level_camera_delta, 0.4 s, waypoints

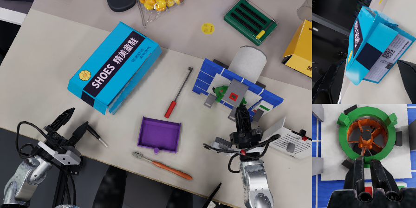R 216 676 183, -11 0 99, 0 -100 0, 8. L -209 719 167, 58 11 81, 32 88 -35, 64. Camera 807, 0 96 28, 100 0 0

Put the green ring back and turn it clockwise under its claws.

R501501496501504500492 L500500500500500500501
